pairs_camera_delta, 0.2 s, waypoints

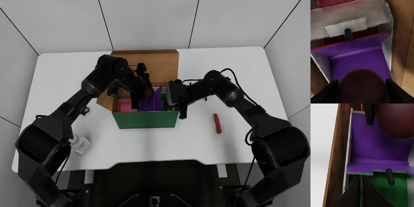R 41 5 779, -65 31 69, -8 -93 35, 0. L -29 -39 759, 40 28 87, 12 -96 26, 50. Camera 880, 0 -42 -91

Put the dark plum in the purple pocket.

R: position x=-2 y=-5 z=+3 rotation rx=+0.9 ry=+0.0 rz=+0.9 | L: position x=+9 y=+15 z=+32 rotation rx=-3.2 ry=-0.7 rz=+0.8 grip=-6
